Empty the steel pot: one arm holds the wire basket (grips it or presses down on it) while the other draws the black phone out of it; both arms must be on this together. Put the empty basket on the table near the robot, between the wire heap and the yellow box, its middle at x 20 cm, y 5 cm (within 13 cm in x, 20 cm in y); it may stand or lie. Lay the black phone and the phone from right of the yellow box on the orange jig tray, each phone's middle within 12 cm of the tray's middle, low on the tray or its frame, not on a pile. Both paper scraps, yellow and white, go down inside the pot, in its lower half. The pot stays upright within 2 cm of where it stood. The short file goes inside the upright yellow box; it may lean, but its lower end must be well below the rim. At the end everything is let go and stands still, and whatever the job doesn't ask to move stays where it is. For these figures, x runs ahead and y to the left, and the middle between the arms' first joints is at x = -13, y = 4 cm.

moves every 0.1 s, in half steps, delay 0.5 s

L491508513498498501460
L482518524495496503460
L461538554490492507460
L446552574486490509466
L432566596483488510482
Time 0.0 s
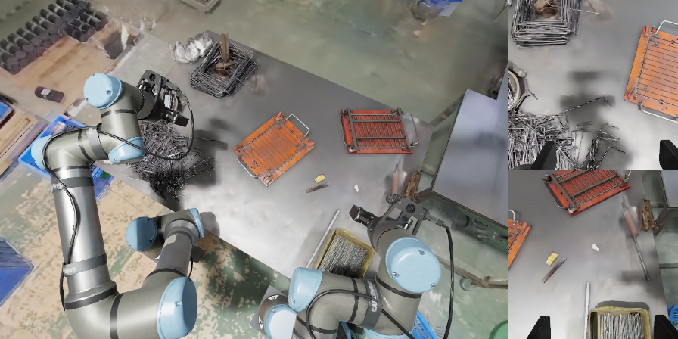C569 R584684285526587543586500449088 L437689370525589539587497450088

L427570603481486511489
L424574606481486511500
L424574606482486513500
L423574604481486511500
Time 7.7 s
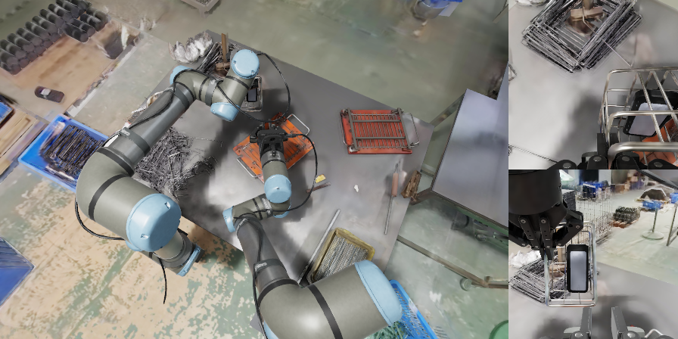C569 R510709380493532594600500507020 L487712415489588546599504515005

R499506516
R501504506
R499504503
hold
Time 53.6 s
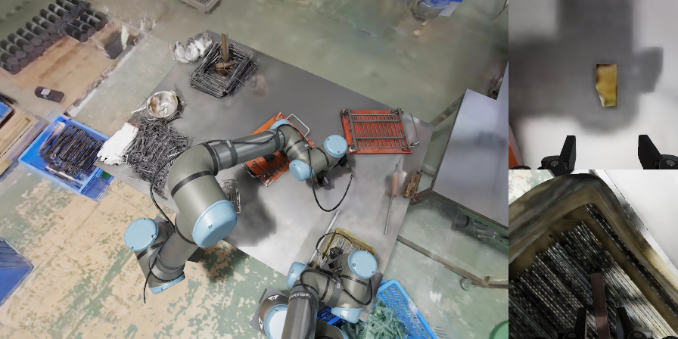C569 R579776255501600500468500595028 L565774346500600500545500411057

R536422459
R529438467
R518460478
R513472485
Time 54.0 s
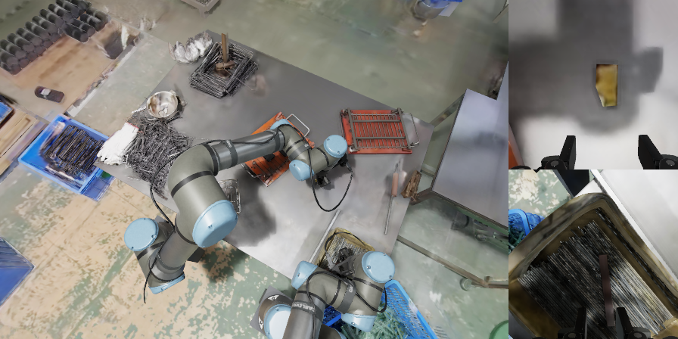C569 R582756252501600500468500595028 L565774346500600500545500411057

R506486493
R505490496
R501496497
hold
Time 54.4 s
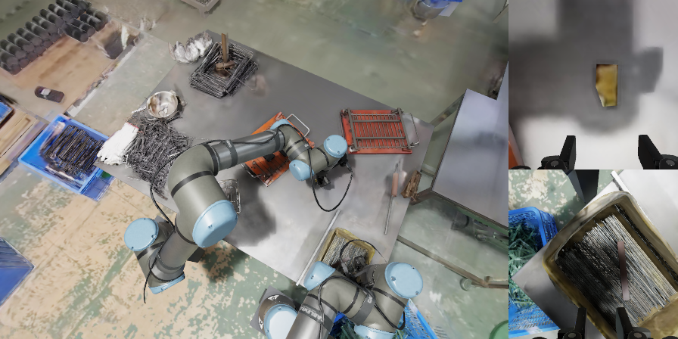C569 R588742245501600500468500595028 L565774346500600500545500411057

hold
hold
L516510506
L530520512
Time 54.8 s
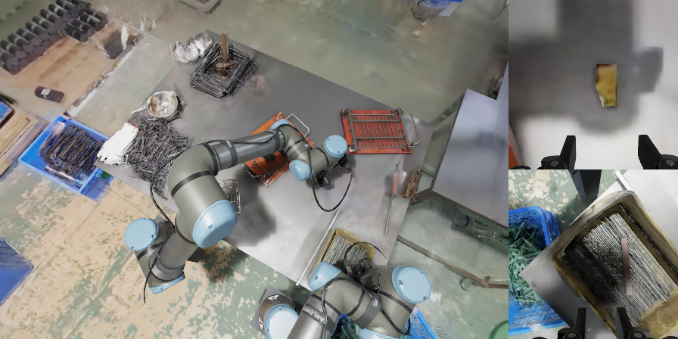C569 R590739243501600500468500595028 L565774346500600500545500411057

L550536521500502500500
L556542525
L544542519
L527538511
L511532504
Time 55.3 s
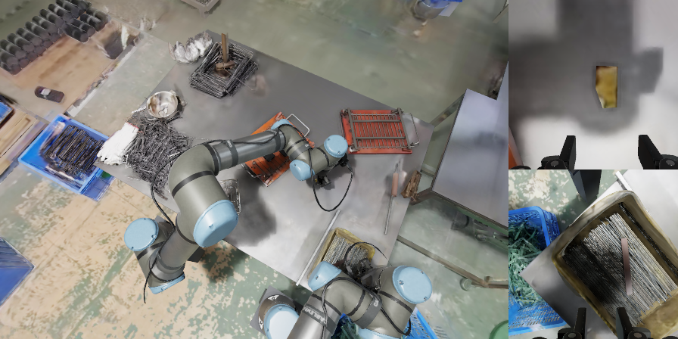C569 R590739243501600500468500595028 L566774346500600500545500411057

L506530504
L500522500
L497518499
L498508501
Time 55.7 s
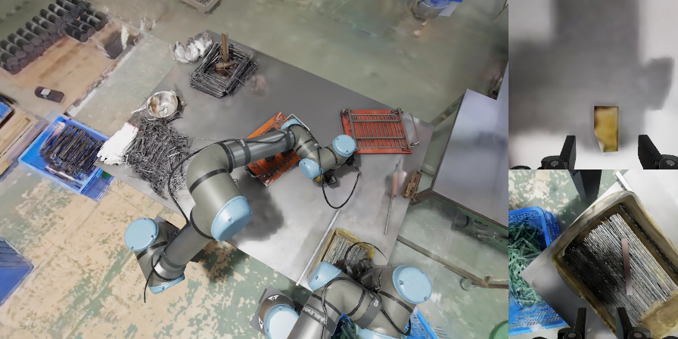C569 R590739243501600500468500595028 L575781350500600500544500410057

L500504500
hold
hold
hold
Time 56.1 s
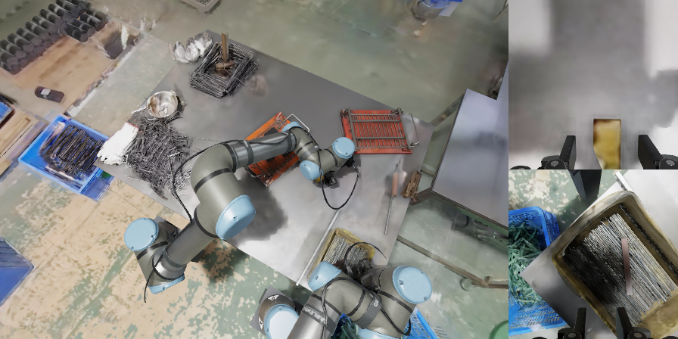C569 R590739243501600500468500595028 L576786351500600500544500410057

L500500500500500500460
L500500500500502500460
L500500500500502500460
L500500500500500500461
L500500500500500500476
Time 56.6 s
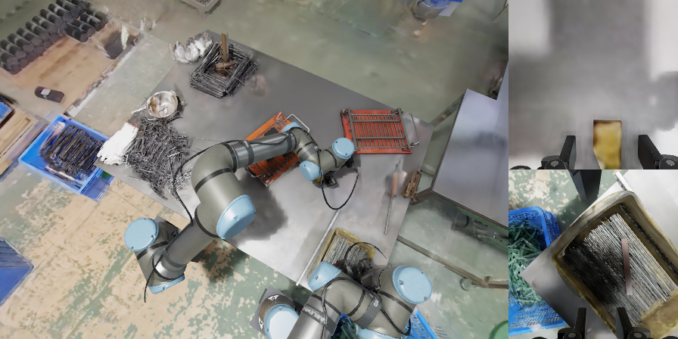C569 R590739243501600500468500595028 L576787351500600500544500410057

L500500500500500500477
L498500501500500500477
L498482501500500500478
L498462501
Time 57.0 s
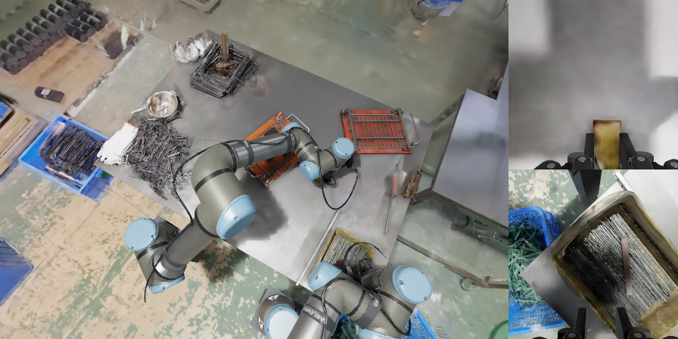C569 R590739243501600500468500595028 L576787351500600500544500410024

L476438511
L457424522
L414442542
L387464555
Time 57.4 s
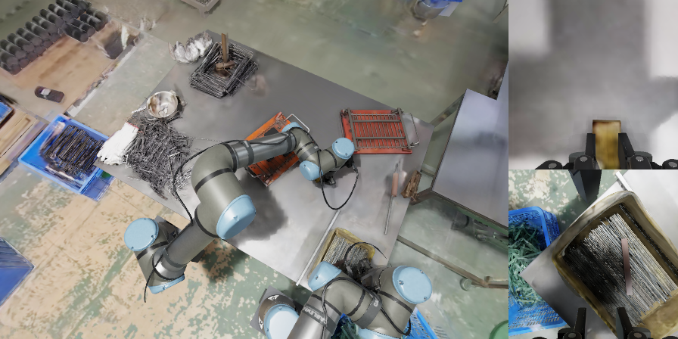C569 R590739243501600500468500595028 L576787350500600500544500410023

L363482566
L361480567
L360478568
L360478568
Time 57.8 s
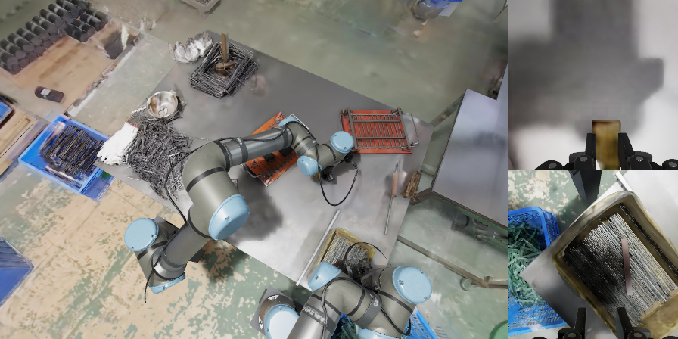C569 R590739243501600500468500595028 L569776354500600500544500410023

L360478568
L360478568
L360476568
L360476568
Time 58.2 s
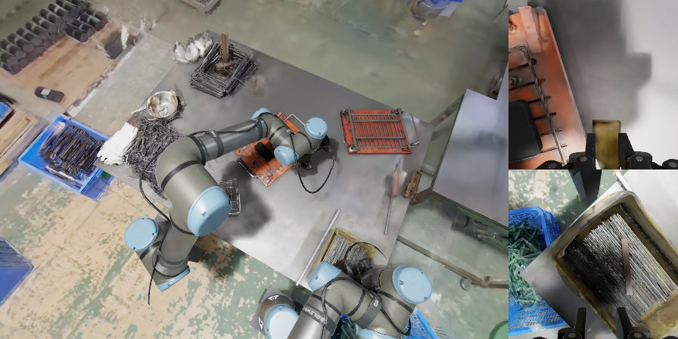C569 R590739243501600500468500595028 L547773364500600500544500410023

L359478566
L359478566
L359478566
L360478568
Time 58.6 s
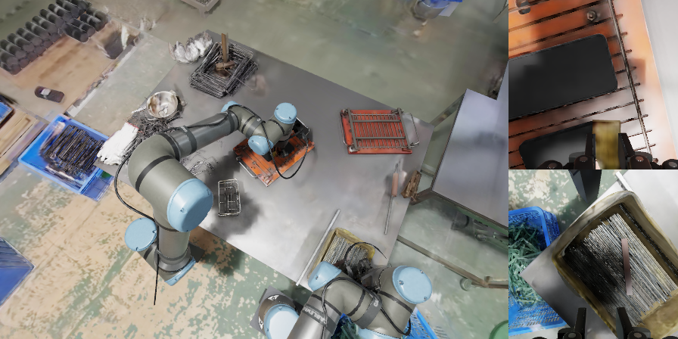C569 R590739243501600500468500595028 L519769378500600500544500410023

L359480566
L359480566
L360480565
L360478565
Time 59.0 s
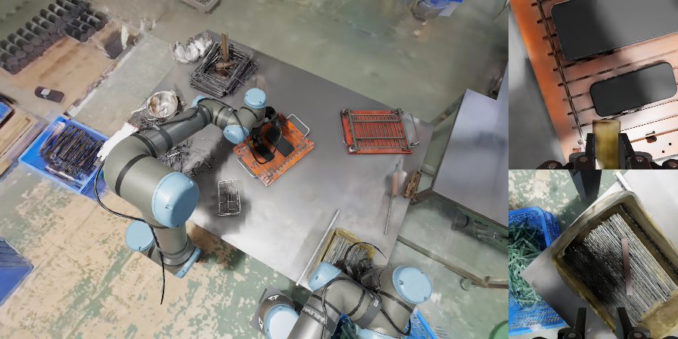C569 R590739243501600500468500595028 L493765390500600500544500410023

L358478564
L359478566
L360478568
L360478568
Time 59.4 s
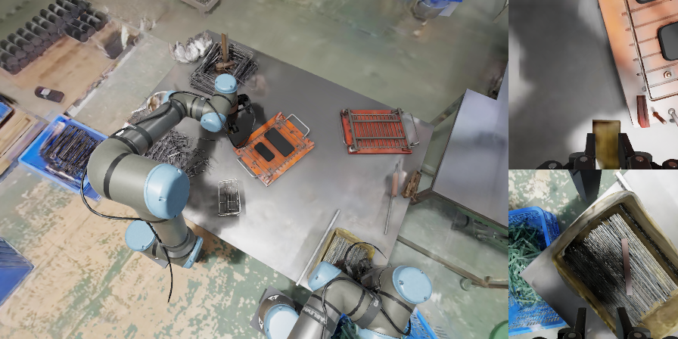C569 R590739243501600500468500595028 L471763401500600500544500410023

L360480568
L359484566
L359490566
L359496566
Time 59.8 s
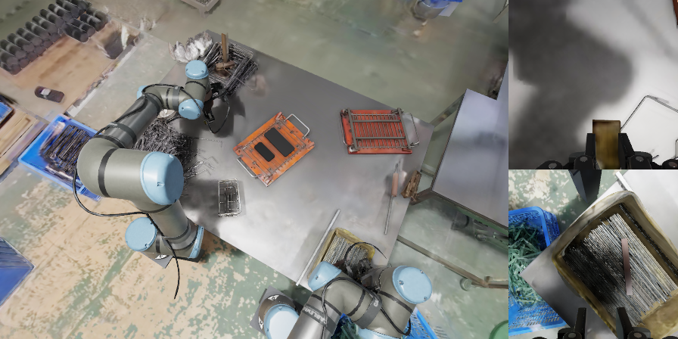C569 R590739243501600500468500595028 L446759412500600500544500410023

L361506567
L363514566
L388538553
L411558542
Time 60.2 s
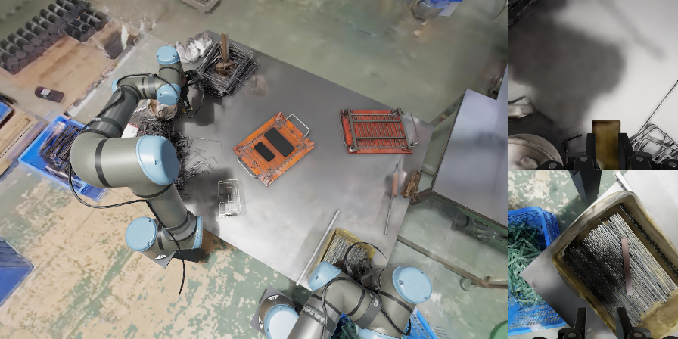C569 R590739243501600500468500595028 L420756425500600500544500410023

L455582521
L478592510
L499586498
L499572498
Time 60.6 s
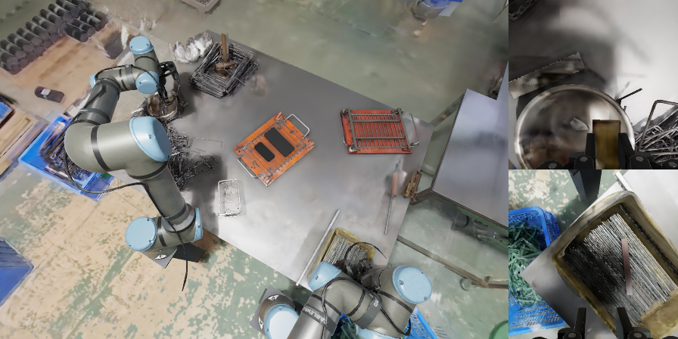C569 R590739243501600500468500595028 L393758438500600500544500410023

L500548500
L500538500
L499522498
L499516498
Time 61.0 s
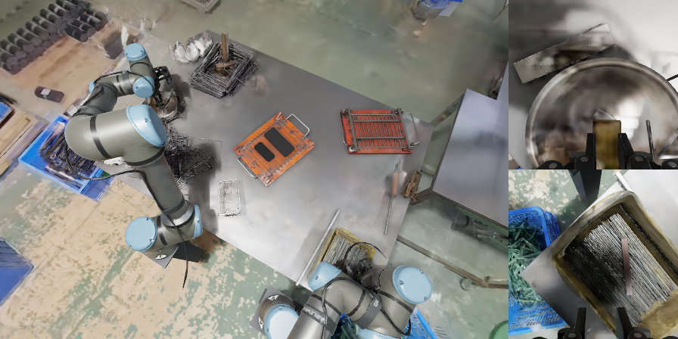C569 R590739243501600500468500595028 L387774440500600500544500410022

L499508498
L500504500
hold
hold
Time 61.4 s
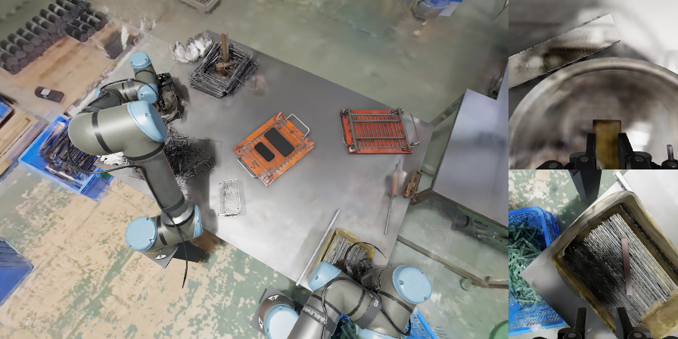C569 R590739243501600500468500595028 L387780441500600500544500410022

hold
L499500498500500500516
L499500498500500500516
L499500498500500500516
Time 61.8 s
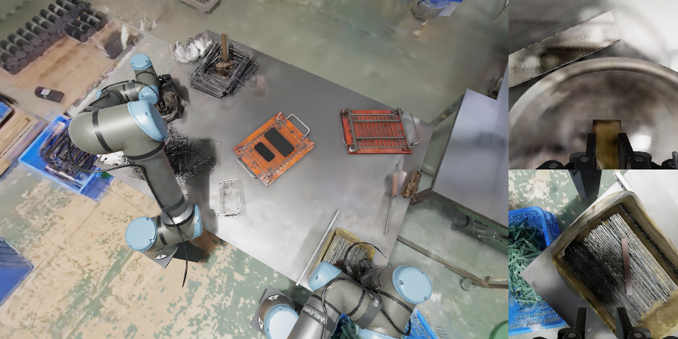C569 R590739243501600500468500595028 L387782440500600500544500410022

L500498500500500500508
L500482500
L500466500
L498424501
L496398502
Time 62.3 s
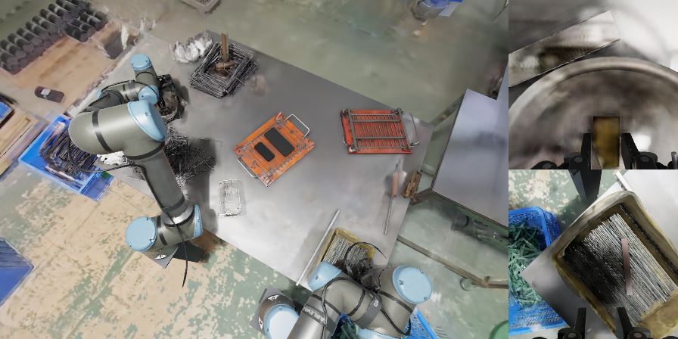C569 R590739243501600500468500595028 L387782440500600500544500410033

L488382497
L479386492
L475406490
L476426491
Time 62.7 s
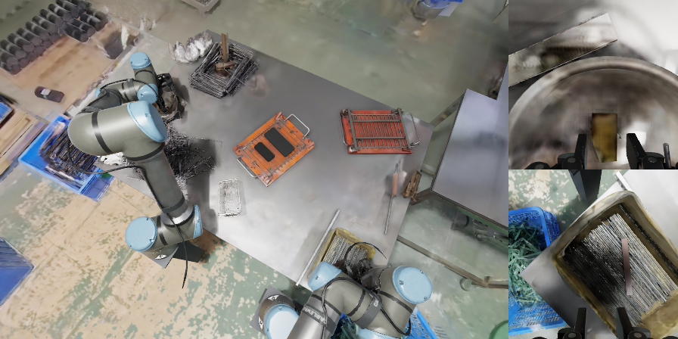C569 R590739243501600500468500595028 L387778440500600500544500410038

L483454492
L487466495
L493480499
L494484501
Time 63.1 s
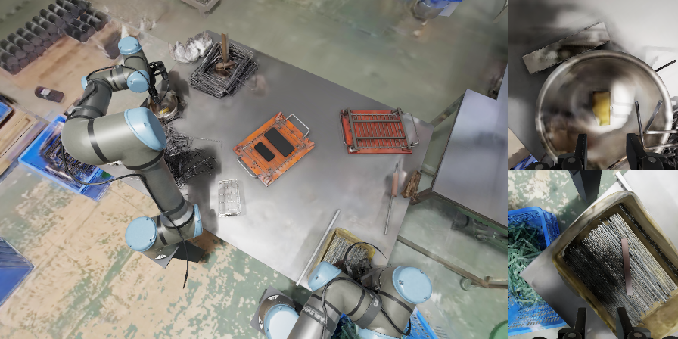C569 R590739243501600500468500595028 L385759439500600500544500410038

L498492501
L498494501
L500496500
L500496500
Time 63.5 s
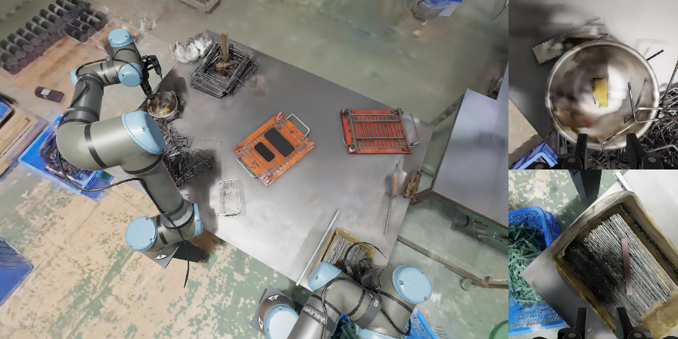C569 R590739243501600500468500595028 L382751438500600500544500410038

hold
hold
hold
hold
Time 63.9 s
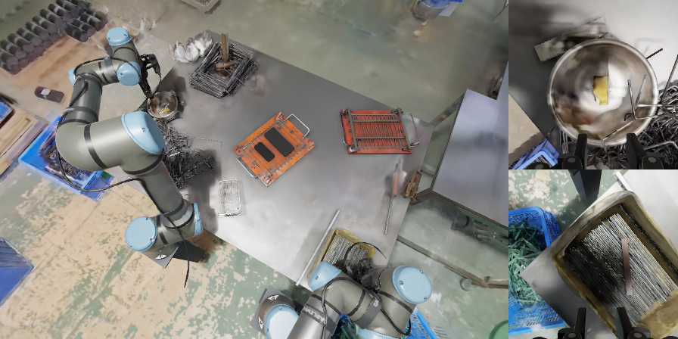C569 R590739243501600500468500595028 L381750438500600500544500410038

hold
hold
hold
hold
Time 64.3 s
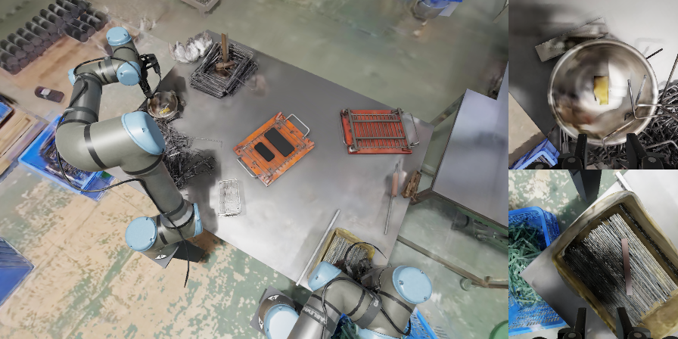C569 R590739243501600500468500595028 L381749438500600500544500410038

hold
hold
hold
hold
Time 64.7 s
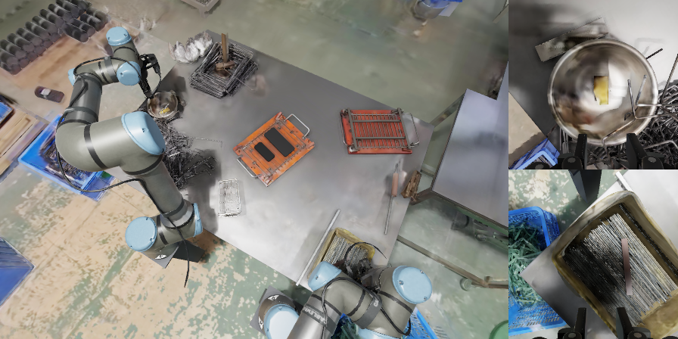C569 R590739243501600500468500595028 L381749438500600500544500410038

hold
hold
hold
hold
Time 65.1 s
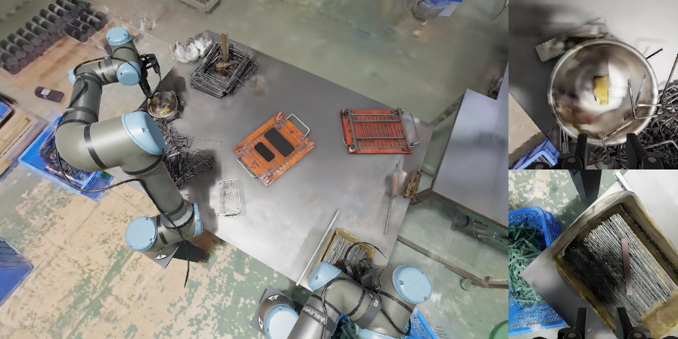C569 R590739243501600500468500595028 L381749438500600500544500410038

done
